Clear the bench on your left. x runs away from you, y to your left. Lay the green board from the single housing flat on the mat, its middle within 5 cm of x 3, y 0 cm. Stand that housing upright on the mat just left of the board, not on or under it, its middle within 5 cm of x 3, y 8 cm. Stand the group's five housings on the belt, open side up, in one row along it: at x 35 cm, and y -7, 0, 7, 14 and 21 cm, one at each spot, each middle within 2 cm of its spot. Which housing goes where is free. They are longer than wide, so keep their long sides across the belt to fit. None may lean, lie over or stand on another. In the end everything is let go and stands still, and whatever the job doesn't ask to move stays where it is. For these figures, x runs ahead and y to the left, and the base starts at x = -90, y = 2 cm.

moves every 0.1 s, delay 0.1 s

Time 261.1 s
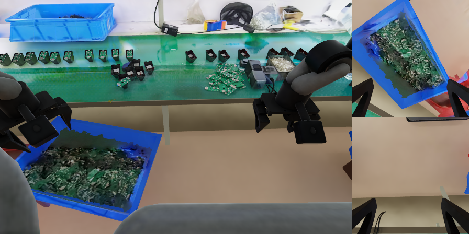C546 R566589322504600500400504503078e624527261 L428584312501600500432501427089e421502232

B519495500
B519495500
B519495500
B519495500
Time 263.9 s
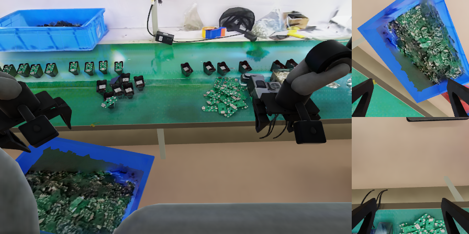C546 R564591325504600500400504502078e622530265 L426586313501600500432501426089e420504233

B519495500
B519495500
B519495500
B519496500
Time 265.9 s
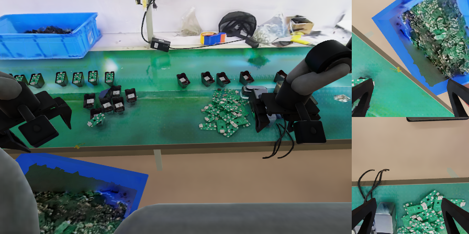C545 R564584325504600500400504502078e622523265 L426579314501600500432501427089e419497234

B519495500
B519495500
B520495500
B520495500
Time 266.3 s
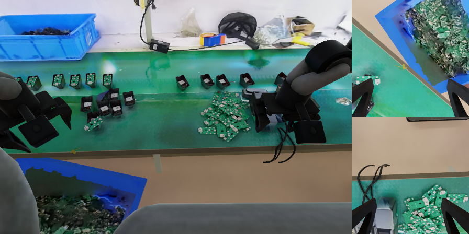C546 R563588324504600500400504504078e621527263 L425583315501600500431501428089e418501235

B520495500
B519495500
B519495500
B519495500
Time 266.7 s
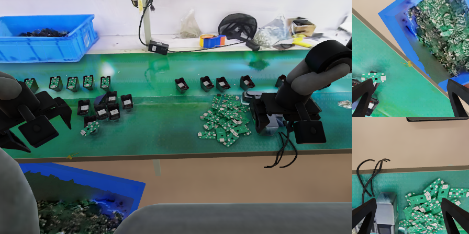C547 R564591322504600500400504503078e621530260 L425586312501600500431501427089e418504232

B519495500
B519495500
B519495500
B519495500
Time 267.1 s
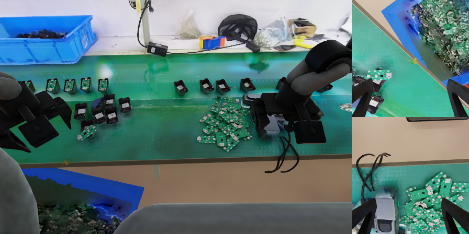C546 R563588324504600500400504502078e621527263 L425583313501600500432501427089e419501232

B519495500
B519495500
B519495500
B519495500
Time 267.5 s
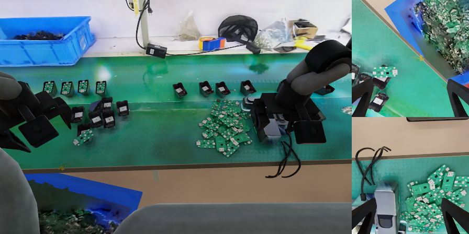C547 R563589322504600500400504504078e620527260 L425584312501600500431501428089e418502232

B520495500
B520495500
B520495500
B519495500
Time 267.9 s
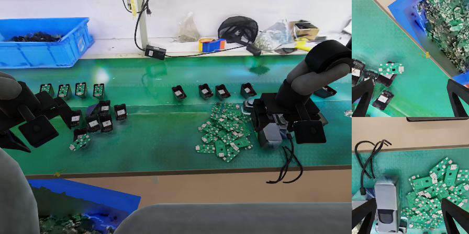C546 R560589327504600500400504502078e618528266 L422584316501600500432501427089e416503236

B519495500
B519495500
B519495500
B519495500
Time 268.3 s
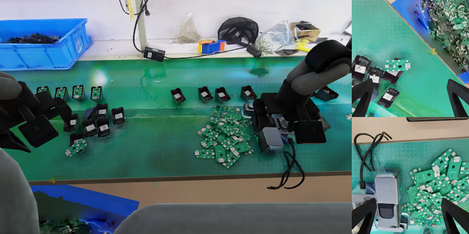C545 R563590323504600500400504503078e620529261 L424585313501600500431501427089e418504232

B519495500
B519495500
B519495500
B519495500
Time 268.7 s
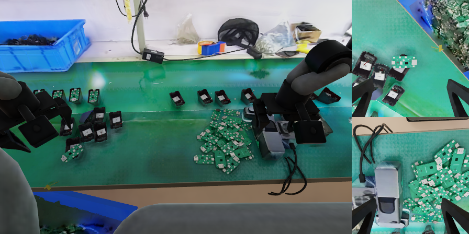C547 R565590326504600500400504503078e623528265 L427585316501600500431501427089e420503236

B519495500
B519495500
B520495500
B520495500
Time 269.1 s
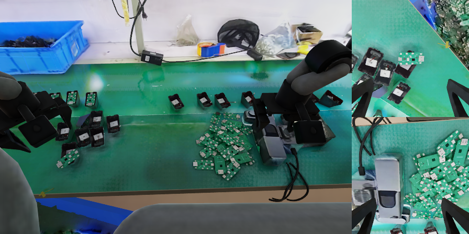C546 R563591327504600500400504502078e621530266 L425586316501600500432501427089e419504236

B520495500
B519495500
B514497500
B509498500
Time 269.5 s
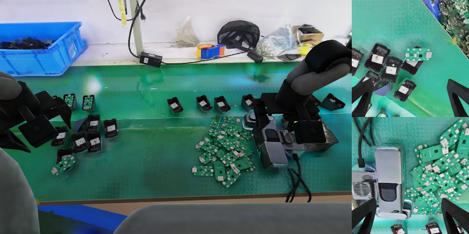C546 R560593326504600500400504502078e618531265 L422588315501600500432501427089e416506234

B505499500
hold
hold
hold
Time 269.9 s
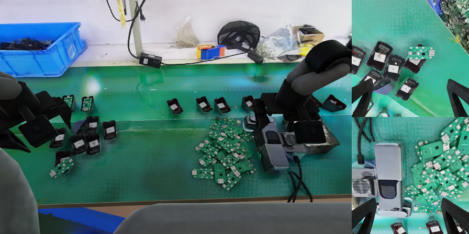C546 R562591322504600500400504503078e619529261 L423586312501600500431501427089e417504231

L497507498502500500489
L495514496505501501489
L490527491508501501494
L487534489511502500500
L486539487511501500500
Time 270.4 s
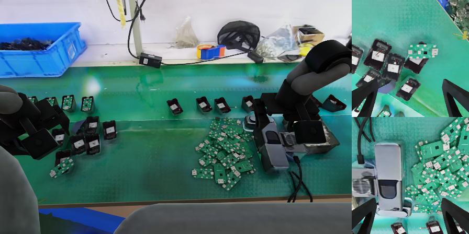C546 R562591322504600500400504503078e619529261 L419597310499599514429510430077e417504230

L488537489510501500500
L494527494506501500500
L497519498
L499509500
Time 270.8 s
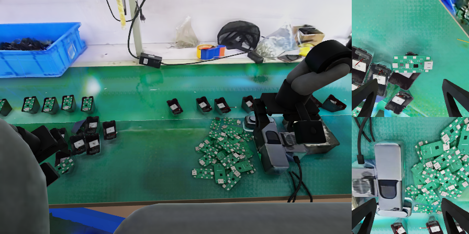C546 R562591322504600500400504503078e619529261 L417607308499598521429514431077e417505229

L500504500
hold
hold
hold
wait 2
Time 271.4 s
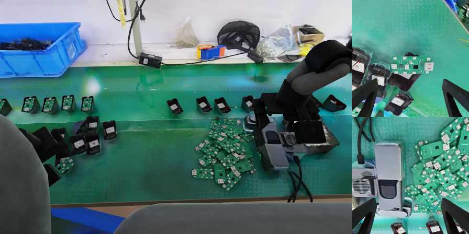C546 R562591322504600500400504503078e619529261 L417608308499598521429515431077e417506230

hold
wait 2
L500506500501500500500
L500513500501501501500
L500518500
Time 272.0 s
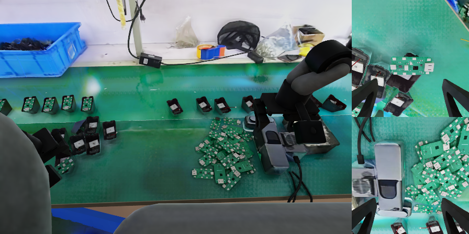C546 R562591322504600500400504503078e619529261 L416611308499597522428515432077e416507232

L501518503
L501516503
L501514502
L500508502500500500468
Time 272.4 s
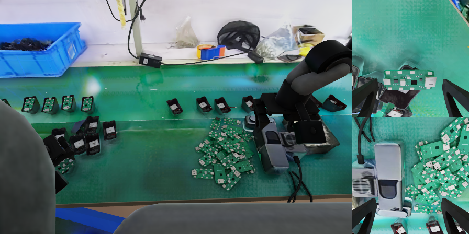C546 R562591322504600500400504503078e619529261 L416618309499597522428514432071e415508235

L500503501500500500468
L501500500500500500481
L501499500500500500487
L501491498500500500487
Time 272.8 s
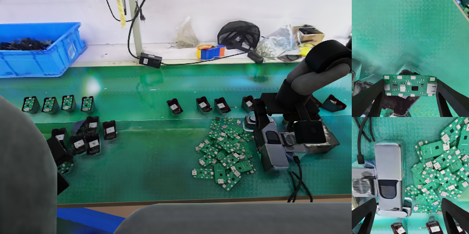C546 R562591322504600500400504503078e619529261 L416618310499597522428515432059e415508235

L501483497500500500487
L501474497
L499468497
L499477500
L499488502
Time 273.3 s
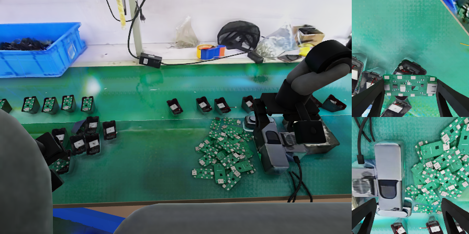C546 R562591322504600500400504503078e619529261 L416609309498597523428514432059e416506231

L501497499
L502498498
L502498498
L501498499
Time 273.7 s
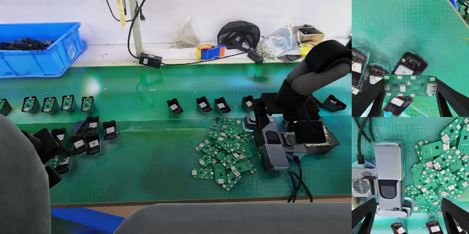C546 R562591322504600500400504503078e619529261 L416609309498597522428514432059e417506230

L500498500
L500498500
L500498500
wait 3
L511499503499497500490
L520499505499493499490
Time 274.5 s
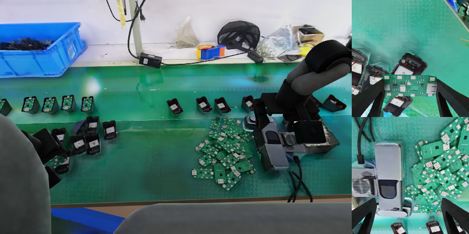C546 R562591322504600500400504503078e619529261 L417609308498598520429513431059e417506231

L538499511498487498490
L549500513496483498490
L564501514495483497490
L566501514495481497490
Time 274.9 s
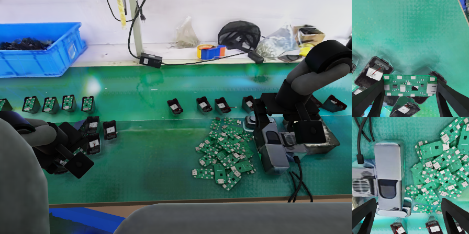C546 R562591322504600500400504503078e619529261 L435608313496599516448512416059e416508236

L568501515495480497490
L569501515494481497490
L569505516494482496490
L570508516495482496490
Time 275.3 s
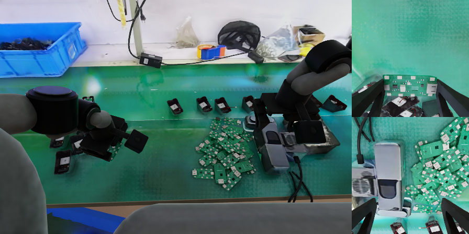C546 R562591322504600500400504503078e619529261 L460608321496600508477507403059e415516256

L563523510494482496490e521535574
L555534509495482497490e526544567
L531536509498488500490
L520534502499497499490
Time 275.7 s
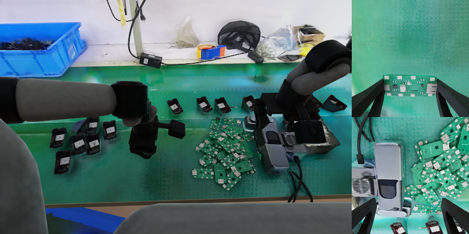C546 R562591322504600500400504503078e619529261 L482619324499600501501501400059e421529278

L506526500
L500519502
L499509502
L500503503
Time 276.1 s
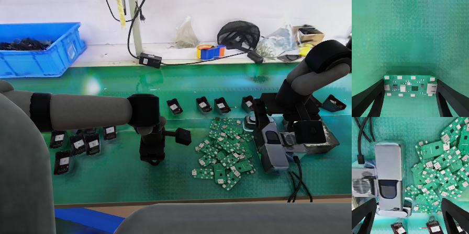C546 R562591322504600500400504503078e619529261 L482626324500600499502499400059e423536283

L499501503501500501527
L499501503501500501527
L499501503501500501521
L499501503
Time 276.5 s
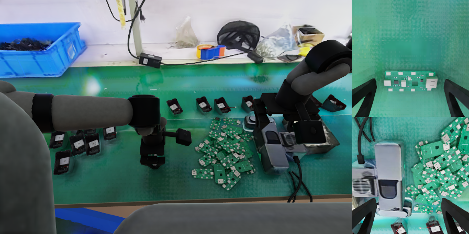C546 R562591322504600500400504503078e619529261 L483626324500600500502500400084e423537283

L499500502
hold
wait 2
L500489500
L500478501
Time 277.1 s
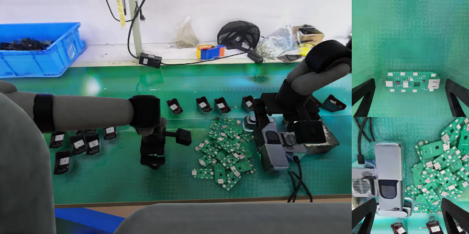C546 R562591322504600500400504503078e619529261 L483625325499600501501501400085e423534282

L499458500
L495444498
L469454497504497500500
L445473492508495501500
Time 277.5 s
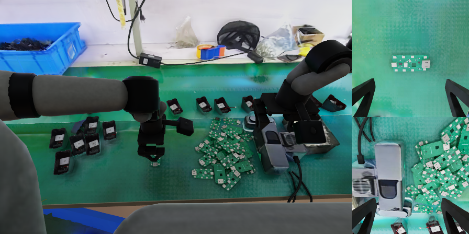C546 R562591322504600500400504503078e619529261 L480608325500600504501504400085e420525275

L429491484508493501500
L428495485509493501500e489465429
L428495487509493501500e498468431
L428492490510493502500
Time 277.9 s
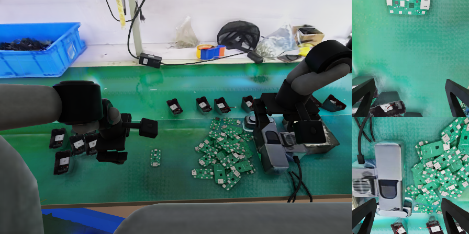C546 R562591322504600500400504503078e619529261 L450608317499599515509515402085e415512248

L427491491511493502500
L428494487509493501500
L432498487508493501500
L439501489508494501500
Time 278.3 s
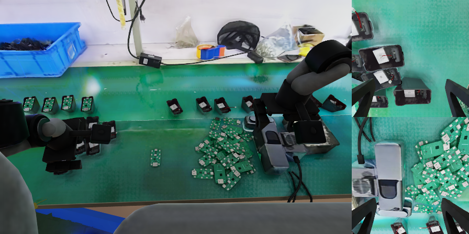C546 R562591322504600500400504503078e619529261 L423606315495596529516529406085e417507231

L461509493505497501500
L479516498
L495511500
L503504501
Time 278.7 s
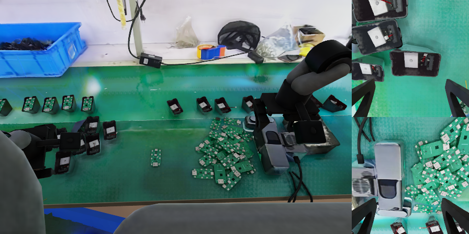C546 R562591322504600500400504503078e619529261 L414610313493595531518532407085e417506229

L502499500
L502499500
L502499500
L502499500
L502499500
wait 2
L501505502
L502510503499501499500
L502515504
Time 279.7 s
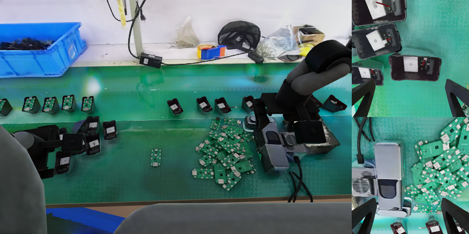C546 R562591322504600500400504503078e619529261 L415612314494595532516532407085e416507231

L501516504
L501514504
L500512504
L499508503500499500470
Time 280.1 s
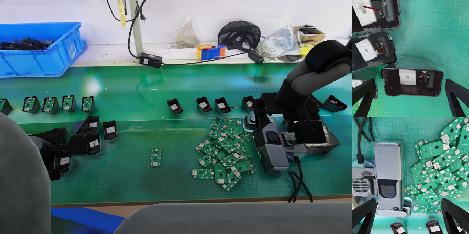C546 R562591322504600500400504503078e619529261 L415618315495595531516531406079e415509236

L499504501500499500470
L499500501500499500482
L499500501500499500484
L499493499500500500484
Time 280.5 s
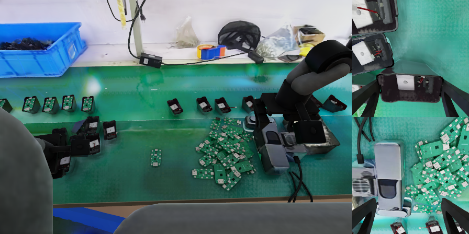C546 R562591322504600500400504503078e619529261 L416618315495595531516531406071e415509236

L500486497500500500484
L500474495
L499463496
L497463499
L497466502
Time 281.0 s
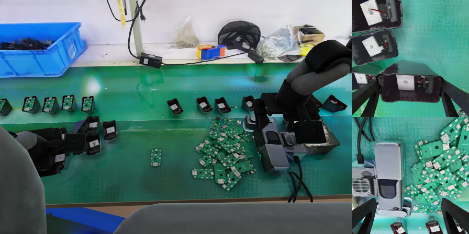C546 R562591322504600500400504503078e619529261 L416606314496595530518530406071e417506229

L499480501
L500491500
L500497499
L500498499
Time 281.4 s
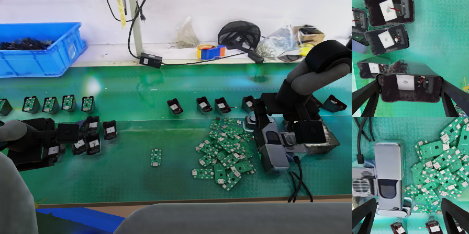C546 R562591322504600500400504503078e619529261 L415603315495595531518531407071e418505226

L500498499
L500498499
L500498500
hold
hold
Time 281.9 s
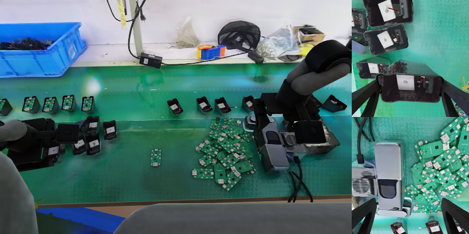C546 R562591322504600500400504503078e619529261 L416603314495595531517531406071e418505226

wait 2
L509499502
L517499504500501501490
L533500507500503501490
L544500510500504500490
L557500513500506499490
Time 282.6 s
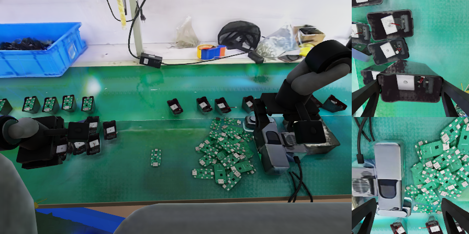C546 R562591322504600500400504503078e619529261 L429602317495595531513531406071e417506231

L560501513500505500490
L563505514500506500490
L564509514500506499490
L556520511500506499490
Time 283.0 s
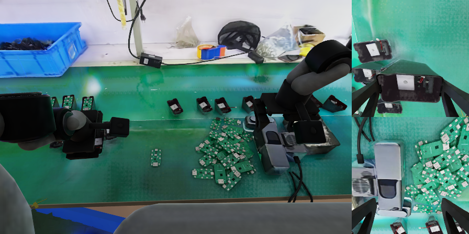C546 R562591322504600500400504503078e619529261 L452604323497595532506532405071e416511246

L549528509500506500490e505517558
L531531503498503500490e507515545
L514526503
L503518504
